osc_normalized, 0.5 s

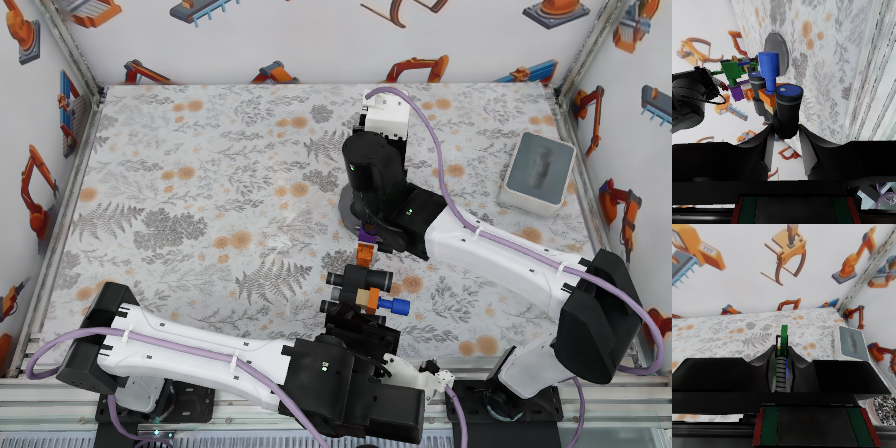R 373 -92 293, 98 -19 -11, -18 -98 6, 19. L 70 -23 235, 73 -29 -62, -62 13 -78, 37. Camera -177 -3 948, 50 -1 -87, 0 -100 1

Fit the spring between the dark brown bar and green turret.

[-0.003, 0.000, -0.009, -0.009, -0.002, 0.003, 1.00, 0.001, 0.002, 0.000, 0.000, 0.000, 0.000, 1.00]
